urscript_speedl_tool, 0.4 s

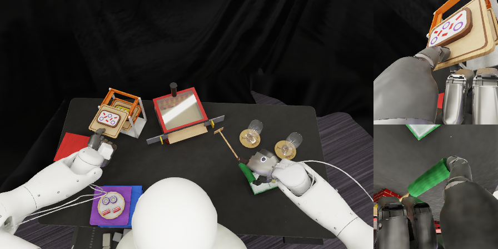R 238 1034 331, -5 99 12, 49 13 -86, 80, tips -59 -53 202, -59 -148 199, -28 -76 99, -8 -78 93, 10 -84 81. L -332 971 477, 21 7 97, 3 100 -8, 4, tips -38 93 193, -37 104 193, -19 77 101, 2 79 94, 20 86 84. Camera 1165, -1 89 46, 100 1 0

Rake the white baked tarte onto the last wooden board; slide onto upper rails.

speedl(in_tool([0.000, 0.000, 0.000, 0.00, 0.00, 0.00]), a=5) # right
rq_move(157) # right
set_thumb([0.000, 0.000, 0.000]) # right
set_index([0.000, 0.000, 0.000]) # right
set_middle([0.000, 0.000, 0.000]) # right
set_ring([0.000, 0.000, 0.000]) # right
set_little([0.000, 0.000, 0.000]) # right
speedl(in_tool([0.016, -0.007, 0.124, 0.00, 0.00, 0.00]), a=5) # left
rq_move(255) # left
set_thumb([0.000, 0.000, 0.000]) # left
set_index([0.000, 0.000, 0.000]) # left
set_middle([0.000, 0.000, 0.000]) # left
set_ring([0.000, 0.000, 0.000]) # left
set_little([0.000, 0.000, 0.000]) # left
